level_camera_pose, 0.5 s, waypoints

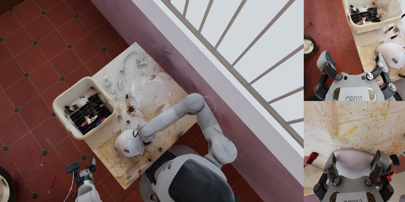R -54 1419 107, -9 99 -5, 54 1 -84, 109. L -384 1220 -48, -35 62 70, 89 -2 45, 126. Camera 1443, 0 97 25, 100 0 0
R486855277491599495554501416109 L404805238465562570589498545126

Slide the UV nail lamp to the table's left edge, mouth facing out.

R486855276491599494554500416108
